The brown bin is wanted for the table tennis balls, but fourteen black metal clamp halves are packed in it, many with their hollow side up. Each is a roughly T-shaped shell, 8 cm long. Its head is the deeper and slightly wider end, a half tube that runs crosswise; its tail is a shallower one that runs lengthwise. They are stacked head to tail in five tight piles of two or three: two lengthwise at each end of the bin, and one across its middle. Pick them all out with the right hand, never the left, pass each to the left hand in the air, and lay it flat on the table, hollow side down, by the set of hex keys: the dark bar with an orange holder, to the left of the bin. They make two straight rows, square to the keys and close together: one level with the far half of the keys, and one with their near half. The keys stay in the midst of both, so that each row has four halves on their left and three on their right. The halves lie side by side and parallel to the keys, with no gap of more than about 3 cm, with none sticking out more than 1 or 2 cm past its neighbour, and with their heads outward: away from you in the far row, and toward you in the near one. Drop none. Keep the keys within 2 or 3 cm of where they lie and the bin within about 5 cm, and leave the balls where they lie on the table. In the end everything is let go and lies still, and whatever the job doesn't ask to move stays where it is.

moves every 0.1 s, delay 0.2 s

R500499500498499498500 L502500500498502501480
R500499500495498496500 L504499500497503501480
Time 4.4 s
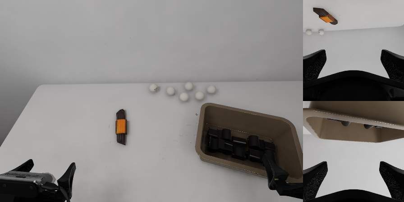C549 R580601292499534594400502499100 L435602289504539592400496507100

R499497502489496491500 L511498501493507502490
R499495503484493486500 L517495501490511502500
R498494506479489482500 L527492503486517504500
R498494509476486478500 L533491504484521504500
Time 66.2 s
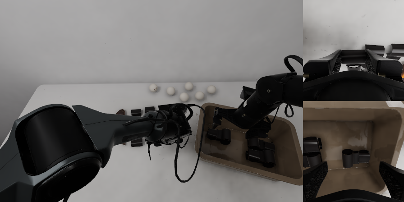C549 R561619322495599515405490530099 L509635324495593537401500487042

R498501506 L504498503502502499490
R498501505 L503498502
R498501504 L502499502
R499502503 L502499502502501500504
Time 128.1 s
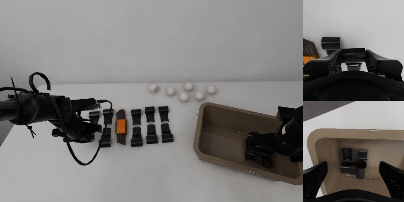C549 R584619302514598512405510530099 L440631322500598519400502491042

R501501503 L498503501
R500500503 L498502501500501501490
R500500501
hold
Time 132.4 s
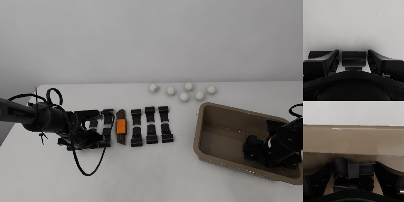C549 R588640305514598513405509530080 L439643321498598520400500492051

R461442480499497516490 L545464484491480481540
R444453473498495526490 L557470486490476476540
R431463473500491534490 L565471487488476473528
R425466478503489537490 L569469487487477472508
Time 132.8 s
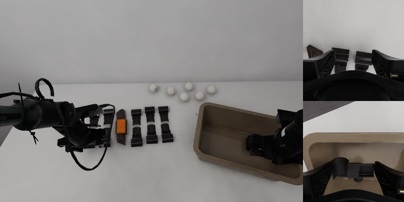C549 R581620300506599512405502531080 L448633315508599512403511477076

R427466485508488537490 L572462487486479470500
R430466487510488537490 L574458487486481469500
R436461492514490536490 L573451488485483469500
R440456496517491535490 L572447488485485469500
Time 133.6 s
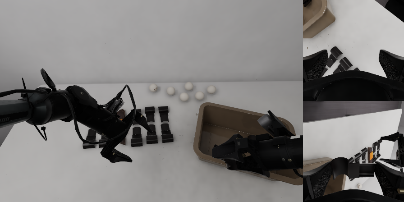C549 R541600290436574522426433506080 L489614307559581497440541431093

R480438509527503527490 L552423486486496468500
R488441508526504524490 L548420486486498468500
R494453506520504518490 L539427487488499471500
R497464504515503513490 L532434488490500474500
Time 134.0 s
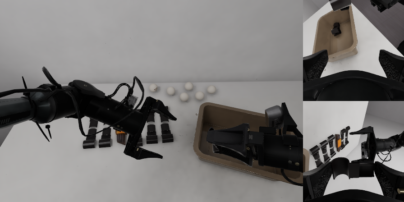C549 R531582293417541538451414485080 L507596303582557492462543418093

R498477502509501507490 L528448489494501480500
R499485500506500504490 L528458490496502484500
R498489499504499503490 L530471491499502489500
R498490498503499502490 L531482493500502492500
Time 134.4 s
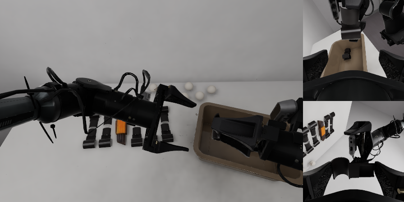C549 R530572295415521547463411473080 L520578300594531488476539411093

R498491498503499502490 L527491496500501495500
R498491498503499502490 L523494497501500496500
R498492499503499502490 L515492499502500497500
R499494499 L508490500503500497500
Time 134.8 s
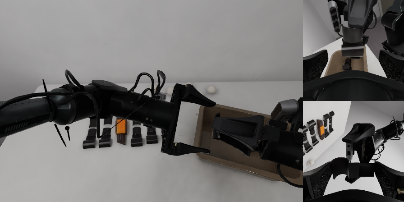C549 R530571295415520548463411472080 L528575297596525486477538410093

R499496500 L504489501503500497500
R500498500 L502489501502500496500
L502488500502501496500
L502489500502501496500
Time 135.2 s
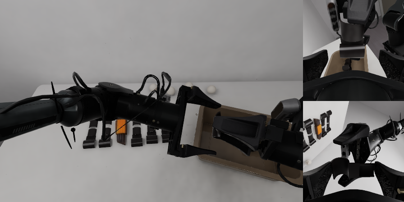C549 R530570295414518547465411470080 L531576297596526487478538410093

L501490499502501497500
L501492498501501498500
L500495498
L500496498
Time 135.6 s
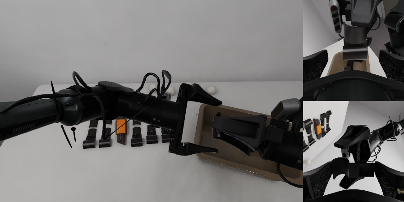C549 R529570294414518547465412469080 L532574297596524488479539411093

L500497499
L500497499
L500498499
hold
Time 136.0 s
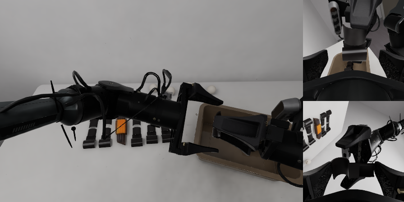C549 R530570295414518547465412469080 L532574297596523487478540411093

hold
hold
hold
L500500500500500500460
L500500500500500500460
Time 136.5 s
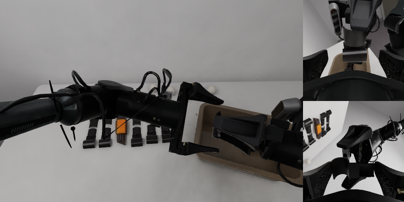C549 R530570295414518547465412469080 L532573297596523487478540411093

L500500500500500500460
L500500500500500500476
L500500500500500500489
L500500501500500500493
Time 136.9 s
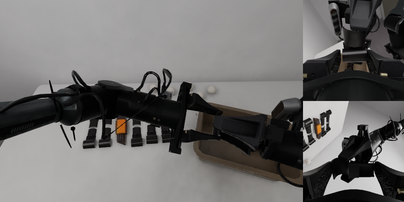C549 R530570295414517548465412469080 L532573297596523487478540411044

L500500501500500500493
L500500501500500500493
R499500499499500500521
R499500499499500500521
R500500500499500500512
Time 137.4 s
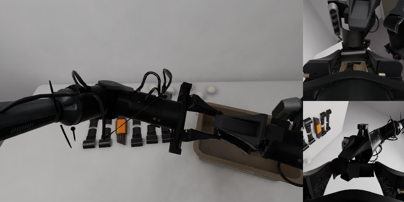C549 R530569295414517548465412469083 L532573297596523487478540411042

hold
hold
hold
R503501500 L493503504
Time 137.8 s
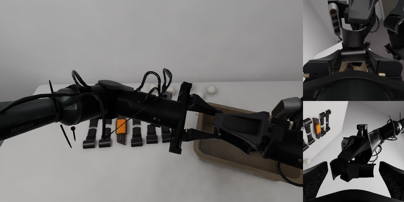C549 R530569295414517548465411469099 L532573297596523487478540411042

R506500500500501499500 L487504507
R513501498500502499500 L477520518506499506490
R518502496499502498500 L471537527511499513490
R518519499490501492500 L464554535517499520490
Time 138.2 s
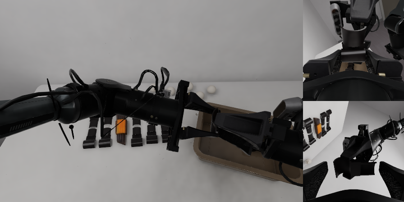C549 R531569295414518548465411470099 L530573298596523487478541411042

R516536502482500486500 L459564540520499525490
R519547505477501481500 L454564544522499527490
R523552509475502479500 L449562545523500527490
R530554512476504477500 L444558544522501527504
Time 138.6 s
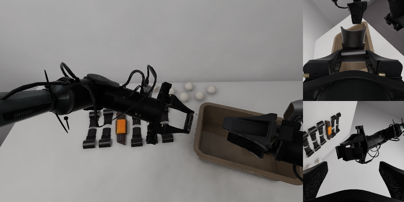C549 R536573294417527548458413476099 L520585307591540492471549417042

R534553513477505476500 L441555543522503528490
R540551512478506475500 L437551542521504528493
R545549513480507473500 L434549541521506528493
R549547514482507472500 L430545540520507528493
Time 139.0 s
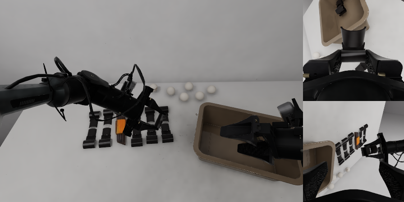C549 R544589297428558538437422500099 L503603321576565504455556431042

R553545515484507471500 L427541539519508529490
R558540520487507470500 L424537537518509529490
R560536522490506470500 L422534536517510529490
R561531526493505470500 L420530534517512529490
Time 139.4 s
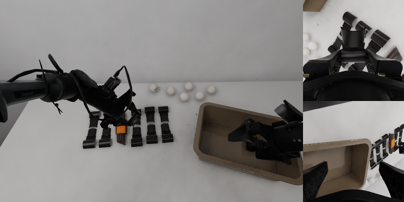C549 R561606301455586523416450522099 L479619335552584515432551448042

R560528529495504470500 L419527533516514530490
R553522529498503474500 L417522532515515530490
R546517528500502477500 L416519531514516531490
R532511522501501484500 L421515527512517529504
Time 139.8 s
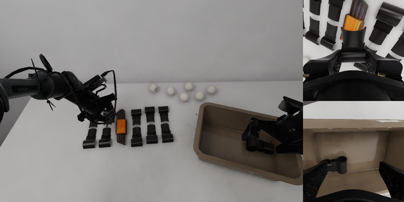C549 R580616309486598515406482530099 L454628345527593525413535466042

R522507517502500489500 L426512524511517528490
R512505511502500494500 L444508519508514521493
R505503507501500497500 L460505514506511516494
R502502504 L478503510504507509493
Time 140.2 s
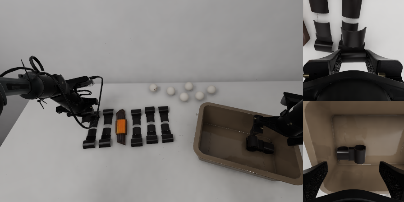C549 R590619315503599515405499530099 L430633352505594533402510485042

R501502503 L489501507503504505490
R501503502 L494501505503502503490
R501503502 L496500505503501503490
R501502502 L496501504503501502490
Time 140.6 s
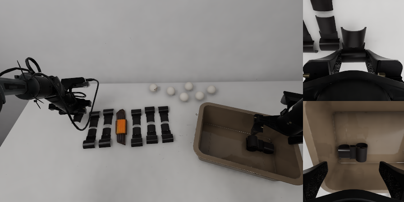C549 R591619316505599515405500531099 L423634354499594535400502491042

R500501502 L496501503502501502490
L498502502
L498502500
L499502499
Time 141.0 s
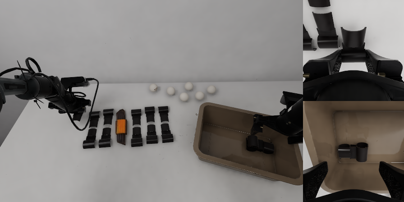C549 R591620316505599516405500530099 L423633356498593538400501492042

L499501499500500500504
hold
L500500499500500500490
hold
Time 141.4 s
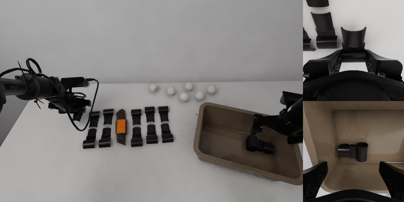C549 R591620316505599516405500530099 L422634356497593538400500492042

hold
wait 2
R501506501500500499494 L500503500500501500507
R502511501500500499494 L500506501
R503524503 L500514501
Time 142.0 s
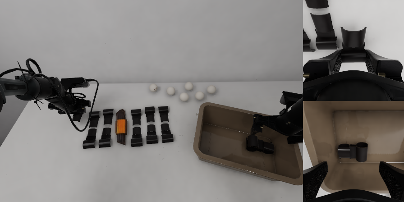C549 R591620317505599516405500530098 L422634356497593538400500492042

R503535503499500499500 L500521501
R503535503 L501522500
R503530502 L501519499
R502521501 L501514498
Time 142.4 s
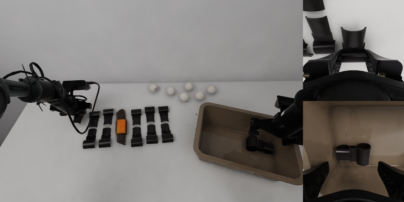C549 R592628318507599516405501530094 L422639356497593538400500494042

R501516500 L501511498
R501510499 L501506499
R501505497 L501505498
R500503496 L501505497
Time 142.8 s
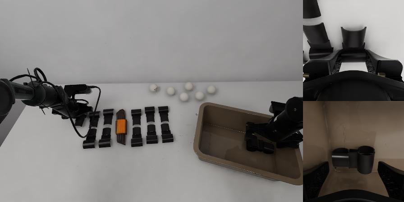C549 R592634320507598516405502530094 L422642356497592539400500494042

R500503495 L501505497
R500503495 L502505497
R501503495 L502505497
R501502495 L501505497
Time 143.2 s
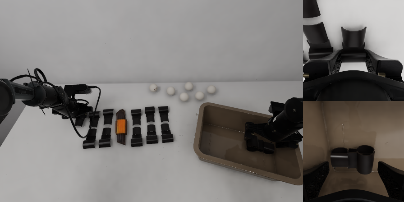C549 R592635320507598517405502530094 L422642356497592539400499494042

R500502496 L501505497
R500501497 L501505497
L501504497
L501504497
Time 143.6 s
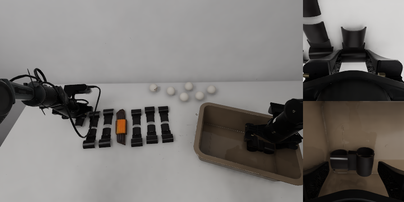C549 R592635319507598516405502530093 L422642356497592539400500493042

L501504497
L501504498
L501503498
L501503498
L500502498
L500502498
R500500500500500500477 L500502498499500500514
R500500500500500500477 L501502498499500500509
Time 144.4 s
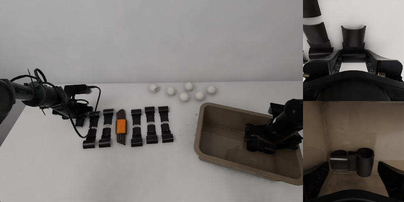C549 R592635319507599516405502530093 L422643356497592539400500493042

R500500501500500500489
R500499501500500500492 L499498500
R500499501500500500492
R500499501500500500492
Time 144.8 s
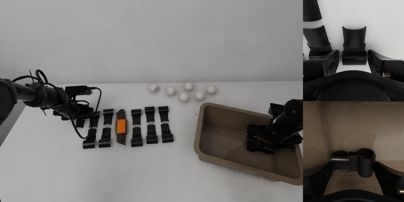C549 R592635319507599515405502530079 L422644355498592538400500493052

hold
R500495501 L500497500
R500491500 L500495499
R499476498 L500487496
R498462498 L501479493
R485451503502497502490 L511467487500504499500
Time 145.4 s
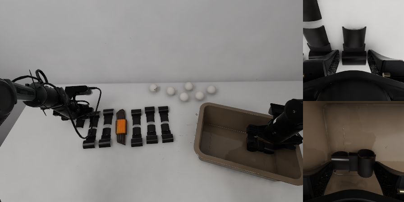C549 R592635318507599514405502530079 L422644355498593538400500493051

R472447508502494504490 L519456485501509499500
R450460516501490507490 L539460482501518496529
R435474523500486509490 L555468480501526494529
R426485523499484511490 L566474479502531491515
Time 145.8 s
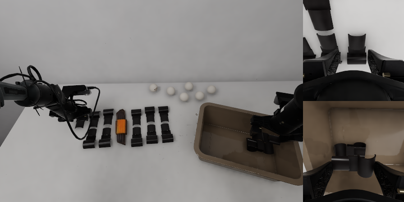C549 R587621319505599514404501527079 L425637348501594533400502497058

R422491520498483511490 L569475478503532490500
R421493513497483511490 L568472478506532489500
R419493509497483511490 L567470478508532488500
R419492502496483511490 L566467477510532487500
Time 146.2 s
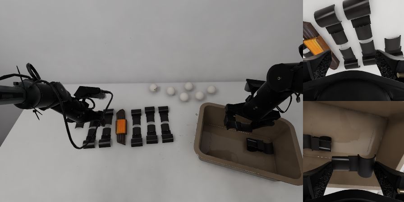C549 R564616326493599512401491510079 L445630338520594527405512528079

R419492497496483511490 L565465476512531486500
R419492490496483511490 L564463475514531484500
R420492485495483511490 L563461474516530484500
R427491482495484510490 L560457475518529483500
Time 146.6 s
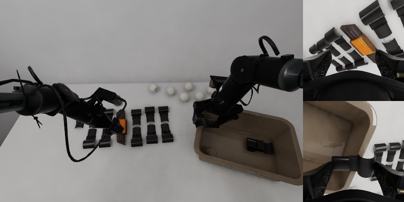C549 R539614327480598506402480492079 L466623329542588523422522559079

R435491480496486509490 L557455474520528482500
R452492483497489507490 L556457477521525482500
R466494487498492505490 L557460479522523482500
R480495493499495504490 L552478490517515487500
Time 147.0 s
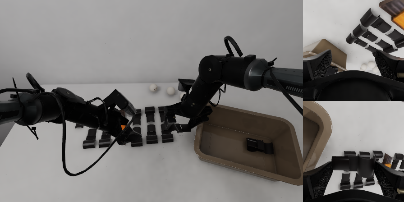C549 R518613323472596497406472479079 L482614320562576519446524581079

R489496497500498503490 L546495500512509491500
R493495499 L532504506507503496500
R494495500 L521507509505500499500
R495495500 L512500510505499499500
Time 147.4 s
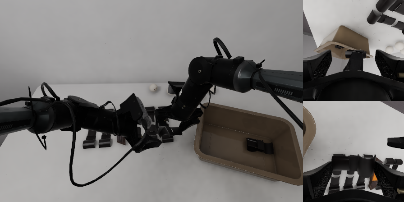C549 R511613319469595493409468474079 L500608314577562515468517593079

R495496500 L507495509505499499500
R496496500 L505492508505500499500
R497497500 L504492507504500499500
R498497500 L504492507504500499500
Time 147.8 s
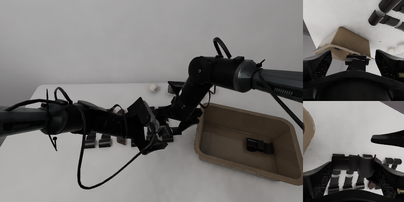C549 R510613319468595493409468474079 L503611314577562516467516593079

R498498500 L504492507504500499500
R499498500 L503493506503500499500
L502496504
L501497502
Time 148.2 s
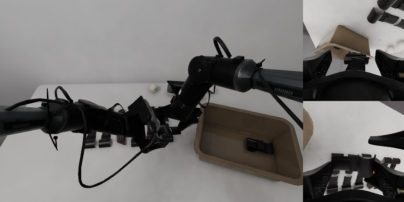C549 R510612320468594493409467474079 L504610315577562517467515593079

hold
hold
hold
L500499500500500500460
L500499500500500500460
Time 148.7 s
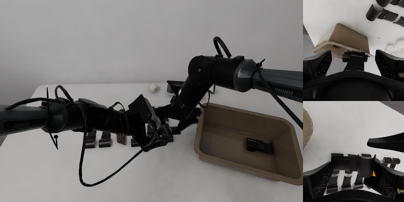C549 R510612320468594493409467473079 L504610316577561518467514593079

L500500499500500500470
L500500500501500500489
L500500499500501500493
L500500499500501500493
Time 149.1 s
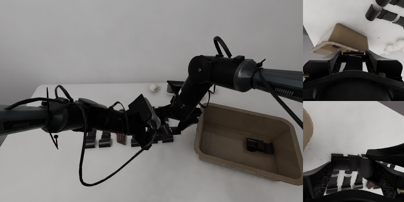C549 R510612319468594493410467473079 L504610316577561518467514593042

L501499499500500500493
R500501500500500500514 L500499499
R500500500500500500514 L500500499
R500501500500500500509
hold
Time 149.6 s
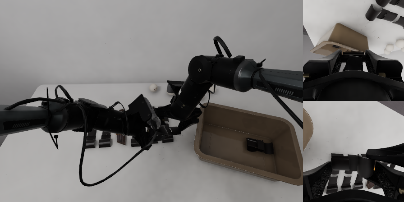C549 R510612319468594493410467473083 L504610316577561518467513593042

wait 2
R504497502 L495505497
R507493504 L491511495
R522491509501503498500 L479515497493497502490
R536491513501506496500 L469516501486493504490
